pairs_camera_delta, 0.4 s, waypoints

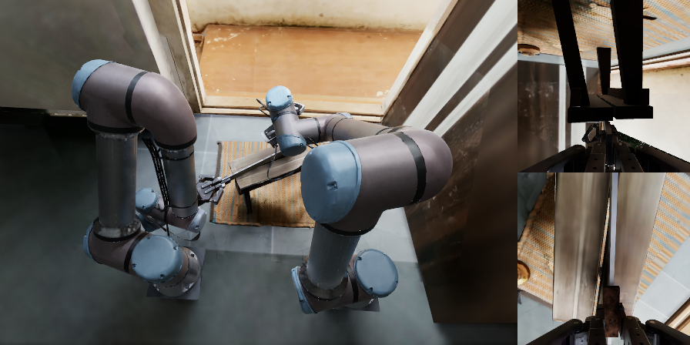R 127 -112 1081, 23 32 92, -50 -77 40, 18. L -119 27 1040, 85 -46 26, -53 -75 39, 7. Camera 1153, 1 -47 -88

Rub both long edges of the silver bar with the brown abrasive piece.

R: position x=+121 y=-60 z=+35 rotation rx=+2.4 ry=+3.7 rz=-1.9 grip=-18 | L: position x=+0 y=+0 z=+0 grip=-7
